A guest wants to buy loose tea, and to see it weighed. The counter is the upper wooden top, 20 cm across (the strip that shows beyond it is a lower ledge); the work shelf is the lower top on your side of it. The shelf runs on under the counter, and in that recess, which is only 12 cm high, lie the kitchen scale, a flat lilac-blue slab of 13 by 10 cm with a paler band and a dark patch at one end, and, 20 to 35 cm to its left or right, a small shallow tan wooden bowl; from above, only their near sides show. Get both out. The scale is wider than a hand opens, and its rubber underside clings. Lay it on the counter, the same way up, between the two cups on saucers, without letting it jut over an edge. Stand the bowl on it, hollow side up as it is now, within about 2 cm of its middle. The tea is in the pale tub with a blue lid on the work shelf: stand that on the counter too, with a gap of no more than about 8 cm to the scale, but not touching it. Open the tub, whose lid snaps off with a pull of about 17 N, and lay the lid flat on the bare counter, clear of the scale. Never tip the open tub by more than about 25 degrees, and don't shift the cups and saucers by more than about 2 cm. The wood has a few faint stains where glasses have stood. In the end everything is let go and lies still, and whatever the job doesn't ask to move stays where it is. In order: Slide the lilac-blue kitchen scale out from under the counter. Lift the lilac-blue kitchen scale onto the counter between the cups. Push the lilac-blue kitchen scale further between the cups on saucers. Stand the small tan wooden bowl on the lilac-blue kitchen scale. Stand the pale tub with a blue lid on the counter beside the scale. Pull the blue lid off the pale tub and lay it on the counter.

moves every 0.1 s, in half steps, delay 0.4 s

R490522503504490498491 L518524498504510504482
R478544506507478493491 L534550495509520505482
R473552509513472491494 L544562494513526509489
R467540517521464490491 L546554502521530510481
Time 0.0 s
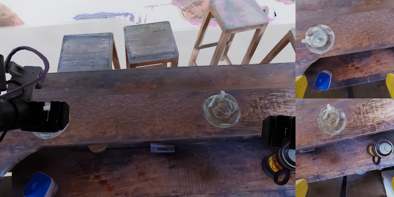C561 R581628300505588547599500489094 L439628312506588547600498492094

R466532527527462487491 L545548512527532511482
R467532529527462489494 L544546516529532511490
R465536531527460489490 L544550516529532511485
R465538531529458489491 L544550518529534511485
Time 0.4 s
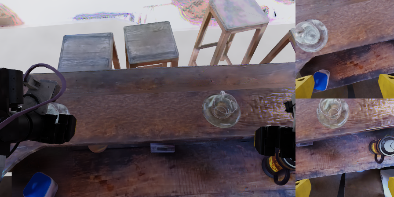C561 R578639298503589545600498497083 L445639308509589545598500481069

R467532531529460489495 L542544518529530509492
R461536532529456487490 L542544520529534509493
R459540534531452487490 L544544520531536511493
R463530530527460489494 L534532519529530509500
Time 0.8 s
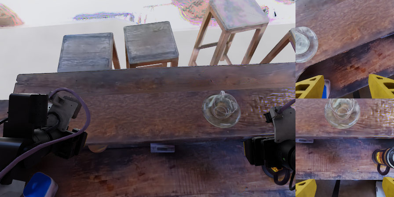C561 R574649299498586551599494514069 L453651306513586550594506465045

R463530530529458489491 L538534516529532509493
R459532534531456489491 L540536518531536509493
R465526529529460491494 L538532516527532507500
R462528528527458491490 L540538514527534507493
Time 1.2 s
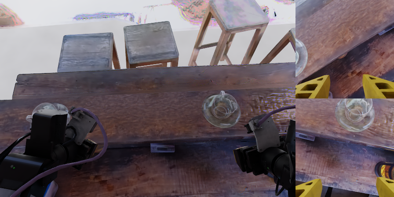C561 R569661300492583555594488532060 L459662305518583553586513450039

R463526530531456491490 L544538516531536507493
R464520526527460491494 L542532514529532505495
R462526524527458491490 L545536512529536505492
R460524528529454491490 L550534517533538505493
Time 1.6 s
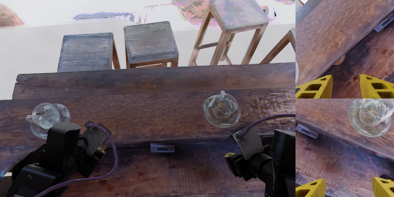C561 R565669302486580558588483545050 L463670305522580556578520440031

R464524524525460492494 L544530516528534503500
R462528522525458492489 L547536512527536505493
R462528524529454491490 L554536515530538503493
R466522521525460492494 L549530511526536502500
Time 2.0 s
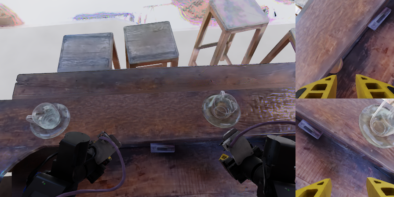C561 R561677303478575562576474559034 L469681304529576558564530430019

R464528520525456492490 L551536511528538501495
R460526522529452491490 L556532519532540501495
R464522520526458494494 L554524517530536499500
R459528516525456492492 L556526519530538499494
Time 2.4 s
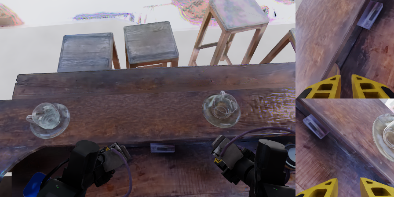C561 R557686304470573561564468570024 L474693302534575557550537422012

R458526520529454491492 L563520526536540497494
R462522518526460494500 L557516525532536497500
R461532516526460494496 L558520523532538497500
R458532522527458493500 L566516534536538495500
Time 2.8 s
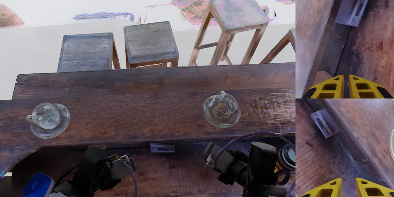C561 R554692305463571560551462577012 L478702301539574555537542417003

R458536520526458494500 L565522530534538495500
R454542520526456494500 L568524536534540495500
R452544523529456493500 L575514549539542492500
R454542522528460495500 L573510549537538492500
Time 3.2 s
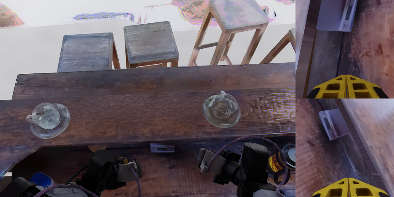C561 R549701306455569557533454582000 L484713302545572552520549415000

R454544526530458495500 L570518540534540495500
R455538532532458495500 L567522532530540495500
R455536534530460495500 L561530526526540498500
R464516527526470498500 L546516514520530498500
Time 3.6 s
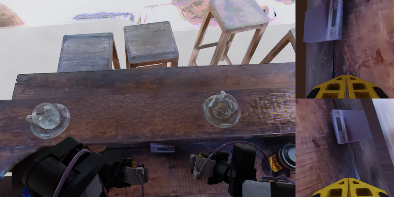C561 R543713306448569550515450585000 L490723306551570550504556417000

R468510523522474500500 L530500503514522497500
R472512519518476500500 L522490496510514495500
R471520515514476501500 L518492496505512493500
R473520509510478501500 L516494495503510494500
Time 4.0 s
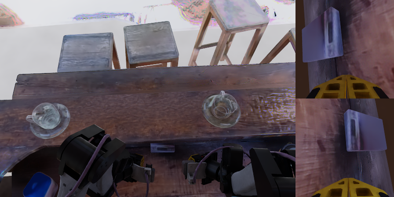C561 R538722309443567547499442582000 L497730311557566548491564424000

R474514504508480503500 L514496495504508496500
R476512504508482503500 L510496495502506496500
R478512502506484503500 L506498495
R478512500506484503500 L504498498
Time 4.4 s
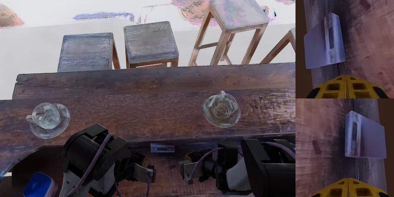C561 R536725311440566546491438578000 L499729311560564548488566426000

R478512500504486504500
R480508500504486504500
R482504498502490504500
R484500498503492506500
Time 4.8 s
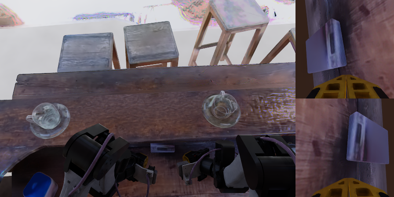C561 R535727312439565544486436575000 L500728310562563547487567427000

R485500495501492506500
R487502495501492506500
R487502493499492506500
R489502493498494504500
